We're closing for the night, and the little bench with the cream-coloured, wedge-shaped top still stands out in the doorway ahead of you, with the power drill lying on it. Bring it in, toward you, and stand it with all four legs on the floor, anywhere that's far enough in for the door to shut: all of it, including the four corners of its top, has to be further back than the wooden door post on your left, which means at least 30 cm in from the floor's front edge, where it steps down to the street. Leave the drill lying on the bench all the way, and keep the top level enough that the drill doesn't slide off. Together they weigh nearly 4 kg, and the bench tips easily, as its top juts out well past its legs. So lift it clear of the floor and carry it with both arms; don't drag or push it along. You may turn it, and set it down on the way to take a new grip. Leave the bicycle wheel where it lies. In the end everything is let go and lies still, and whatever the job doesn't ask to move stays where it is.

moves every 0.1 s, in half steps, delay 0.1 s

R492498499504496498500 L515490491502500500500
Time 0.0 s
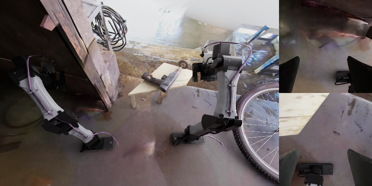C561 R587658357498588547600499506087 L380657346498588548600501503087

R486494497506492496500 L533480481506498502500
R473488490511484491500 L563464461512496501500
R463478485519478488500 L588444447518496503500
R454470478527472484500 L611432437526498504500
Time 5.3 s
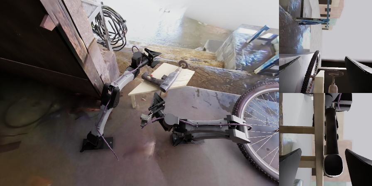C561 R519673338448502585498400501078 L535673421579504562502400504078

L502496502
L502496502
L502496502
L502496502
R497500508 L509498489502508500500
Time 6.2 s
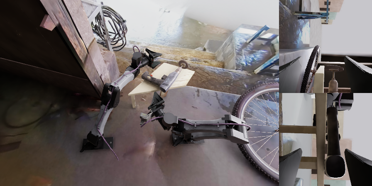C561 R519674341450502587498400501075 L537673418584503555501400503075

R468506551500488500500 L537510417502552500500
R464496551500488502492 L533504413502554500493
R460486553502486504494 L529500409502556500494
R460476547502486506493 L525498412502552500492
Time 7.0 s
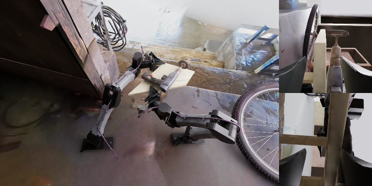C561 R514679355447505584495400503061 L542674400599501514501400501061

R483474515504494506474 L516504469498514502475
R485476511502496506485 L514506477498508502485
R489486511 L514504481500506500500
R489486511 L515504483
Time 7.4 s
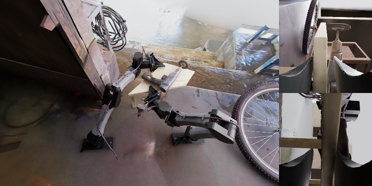C561 R513677356446503584497400501035 L542674397600501508501400502035

R489486511 L515504485
R489486511500496502464 L515506485498504502465
R489486511500496502464 L515506485498504502465
R493502507498496500481 L515494485500504500481
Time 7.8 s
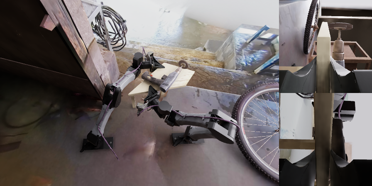C561 R513675357446501584498400500020 L542675397600501507501400502020

R493502507500496498481 L515494485498504500481
R493502507500496498480 L515494485498504500481
R493502507 L515494485
R493502507 L515494485
R493502507 L515494485
R493502507 L513494485
R493502507 L513494485
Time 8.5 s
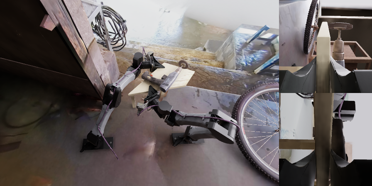C561 R513675357446501584499400501020 L542675397600502507501400501020

R493502507 L513494485
R493502507 L513494487
R493502507 L513494487
R496468502506498502490 L503446486505502494490
R500434500515500507490 L493398485511500485490
R504392498523502512490 L486348475518500478490
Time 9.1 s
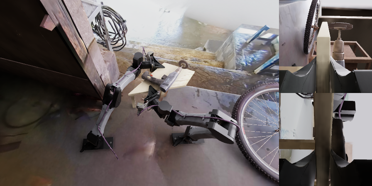C561 R513675357445501584499400501020 L542675397600502507502400501020

R508352497534502517490 L481302463526500472490
R515314493540504523490 L474258452531500465490
R523274488548506528490 L467214438535500461490
R525262486549506530490 L465204437535500461490
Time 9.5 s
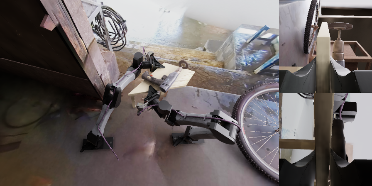C561 R513675357445504584496400502021 L542675397600501507501400500020

R527250486549506532490 L463196437531500463490
R531238481549506534490 L460184433533500463490
R532230477551504536490 L460172429537500461490
R536230473551504536490 L460184427535498463490
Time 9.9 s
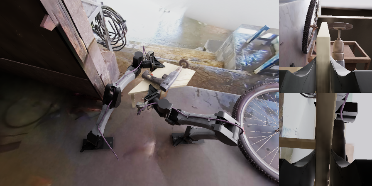C561 R513672357446506584495400504021 L543673397600501507501400502020

R540232469551504538490 L462200427531498465490
R541236465551504538490 L459200419531496465490
R541232457551504538490 L455186411535496463490
R536244447551500534490 L450180402537494461490
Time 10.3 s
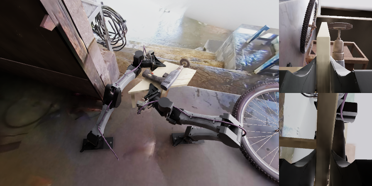C561 R513669356446508584494400506021 L543671396600502506502400505020

R533258439551498532490 L443178394539492461490
R531270433549496532490 L437182391539490459490
R528284429547496532490 L435190387539488459490
R526300426541494531490 L432200381537488459490
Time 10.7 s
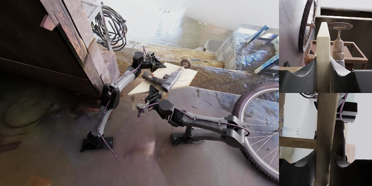C561 R513666350445508583494400506021 L542668391600502508502400505020

R526316424537494531490 L434212379535486459490
R524328420533492531490 L434220375533486457490
R524342420529490532490 L431228373531486457490
R521354416525490530490 L429234371528484456490
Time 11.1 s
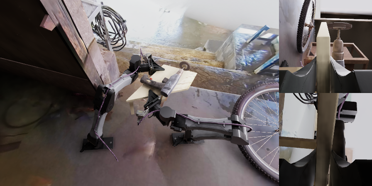C561 R510663338440506580494400503021 L537663380599501513501400503020

R519364414520488528490 L429238369528484454490
R509374413516488525490 L427246367528484454490
R501382416514486523490 L425252370526484452490
R497384416512486523490 L423258372526484452490
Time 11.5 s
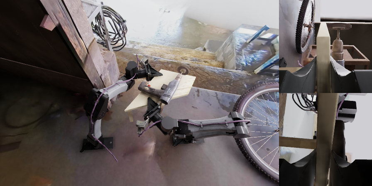C561 R509662326436505577494400502021 L533662369598501519500400502020

R497386416510486521490 L422260376526482450490
R495390416510486521490 L420264376526482450490
R491392416508486519490 L418266378526484448490
R489394417505484518490 L416266378526484446490
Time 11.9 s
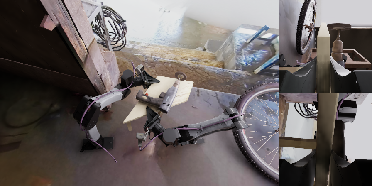C561 R506662312431504572494400501021 L528662357596502527501400502020

R487394417503484518490 L416268380526484444490
R485394417503484518490 L412268381525484442490
R483398417503486516490 L410270383527486440490
R483398419501486514490 L410272383525486438490
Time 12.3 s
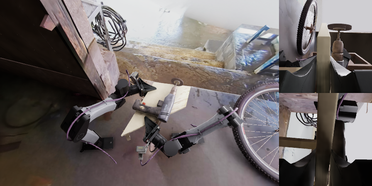C561 R503662298425504566495400500021 L521662345594502534502400502020

R484398421499486514490 L410274385523486436490
R484400421499486514490 L409276387521486434490
R482404423497486514490 L407282389521488434490
R482404423495488514490 L405284389519488432490
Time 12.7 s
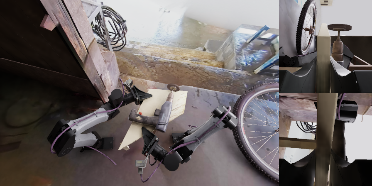C561 R499661283420504560494400498021 L513660330591501542501400500020

R482404423495488514490 L401284390516490428490
R484404425495488514490 L399284392514490427490
R484404427495488514490 L395284394512492425490
R484404429495490512490 L393284398508492421490
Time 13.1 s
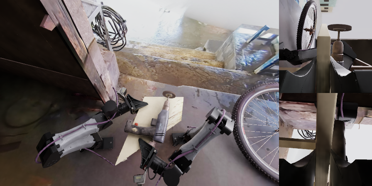C561 R496661271417503555495400498021 L507660319588502548502400501020

R484404429495492512490 L390284401505494417490
R485402433495492512490 L390288409501494416490
R487400437493494511490 L387292415495496414490
R489398443493496511490 L390298429489496415490
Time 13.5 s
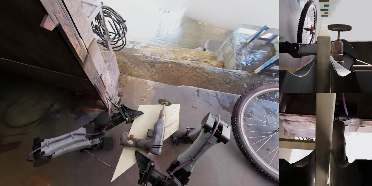C561 R492661257413503550495400498021 L501659306586501552501400500020

R492398448493496513490 L393304438483496415490
R494404454493498513490 L400320450477498418490
R497406458493500511490 L403334462471498420490
R497410466495502510490 L410344473467498420490
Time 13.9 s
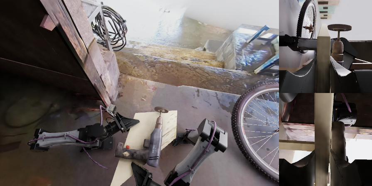C561 R488661246411503546496400499021 L496659295584500554501400499020

R500414472493502511490 L416356481464498423490
R503424482497504510490 L427366490462498425490
R503430488497504508490 L432372498460498427490
R506438498499504508490 L438374505460500427490
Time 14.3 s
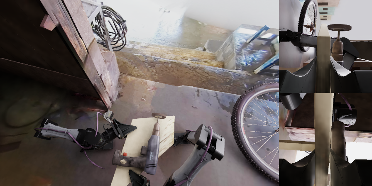C561 R485664239411503544496400499021 L493662289584500554501400499020

R504440504500504506490 L441372513458500427490
R507440509500504506490 L447370516460502425490
R507442511500504506490 L449370518460502425490
R507444511500502506490 L451374518460500427490
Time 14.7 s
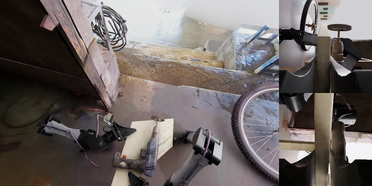C561 R485668238411503545496400499021 L492666287584500554500400499020

R507446511 L453374518460500427490
R507442511 L453372520460500427490
R507442511500502506490 L455372520460502429490
R505446512502502504490 L459380517462502433490
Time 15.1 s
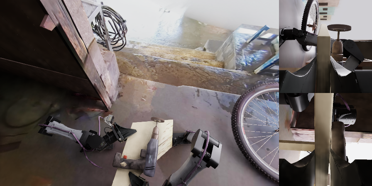C561 R485672237411503545496400499021 L493670287584500555500400499020

R505452510 L465392515467502438490
R505470508508502499490 L475418510472500450490
R502484506512502495490 L485446509479500464490
R502500506514502495490 L489474507486500475490
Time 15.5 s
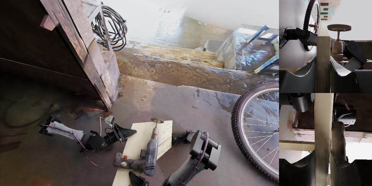C561 R485675237411503545497400500021 L492674287584500555501400499020

R502520506513502493490 L494506504491500489490
R502518504515502493490 L494502504491500491490
R504518502513502493490 L496494502491500489490
R506516502513500493490 L496492502491502487490
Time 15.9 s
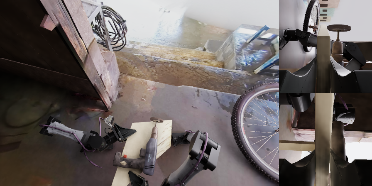C561 R484675238411502546497400499020 L492674288583500556500400500020

R506516502513500491490 L498492500491502487490
R506516502513500491490 L498492500491502487490
R506516502511500493490 L498492500491502487490
R506516502511500493490 L498492500491502487490
R508516501513502491490 L498492498491504487490
R508516501513502491490 L498492498491504487490
R504510500506500498540 L498496498496502496540
R500504498500500504540 L500500498500500504540
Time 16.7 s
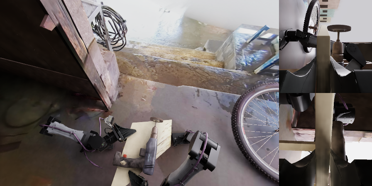C561 R484675238411502546497400499024 L492674288583500556499400500023

R500506496500500502540 L500498500500500504540
R504510496506500498522 L498502504502498504522
R507512493506500498517 L491506511502492502517
R511510491504498498507 L485506515502488502507
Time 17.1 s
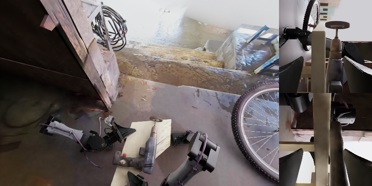C561 R484674238411500546500400500079 L492673286584501554500400501079

R518510480506496496500 L470506529502478502500
R526510470504494498500 L457502544502468500500
R534508455500492500500 L445498559502456498500
R538508449502490500500 L435498569502446498500
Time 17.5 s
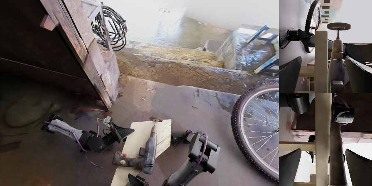C561 R486674234409500542499400499079 L488674288580501560501400501079

R540510445502490498500 L434500578502440498500
R542506444502490498500 L435502584502436500500
R536502453498492500500 L444506581502444502500
R529496462494494502500 L454506572502452502500
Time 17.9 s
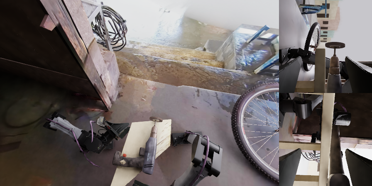C561 R491676226406501535497400495079 L482673296566501576500400501079

R518496478494498502500 L466506553502466502500
R511498489 L477506534502478502500
R507498493494502502500 L484508521502486504500
R508498495494502502500 L485508517502488504500
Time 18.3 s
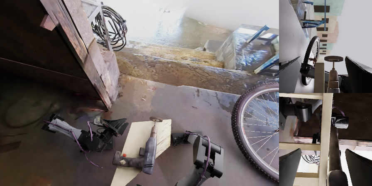C561 R493676223405501532497400495079 L479673301556500583499400501079

R508498495494502502500 L487508517502488504500
R508498495494502502500 L487508517502488504500
R508500495494502502500 L487508517502490504500
R508498495494502502500 L487508517502490504500
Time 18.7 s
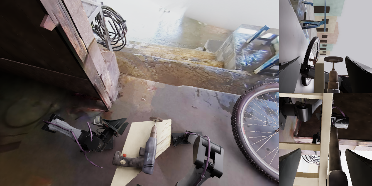C561 R493676223405501532497400496079 L479673301555500583499400501079

R508498495 L487508517502490504500
R506500496 L489508515502490504500
R506500496 L489508515502490504500
R506500496 L489508515502490504500
R506498496 L489508515502490504500
R506498496 L489508515502490504500
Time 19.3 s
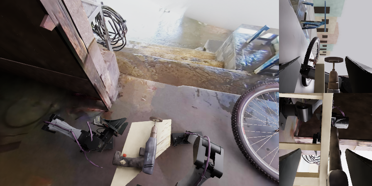C561 R493676223405501532498400496079 L478673302555500584499400501079

R504498498 L489508513502492504500
R504498498 L493508509502494504500
R504498498 L494506504
R504498498 L496508504
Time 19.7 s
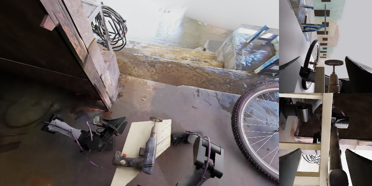C561 R493676223405501532498400496079 L478673303552500585499400501079

R504498498 L496506504
R504498498 L498506502
R504498498 L498506502
L498508502
L498506502
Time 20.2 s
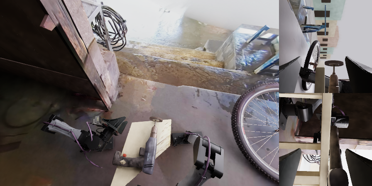C561 R493676222405501532498400497079 L477673303552500586499400501079

L498508502
L498506502
L498508502
L498508502
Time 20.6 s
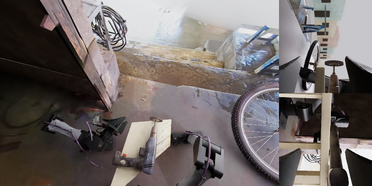C561 R494676222406501533498400498079 L477673303552500586499400501079

L498506502
L498506502
L498508502
L498508502
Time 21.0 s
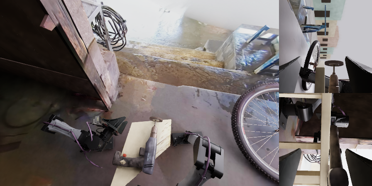C561 R494676222406501533498400498079 L477673303552500586499400501079

L498506502
L498508502
L498506502
L498506502
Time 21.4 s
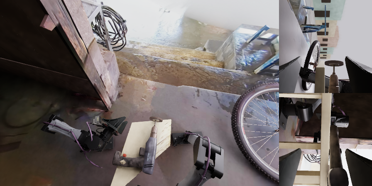C561 R494676222406501533498400498079 L477673303552500586499400501079

L498506502
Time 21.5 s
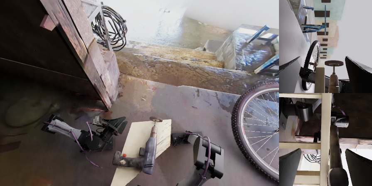C561 R494676222406501533498400498079 L477673303552500586499400501079

done
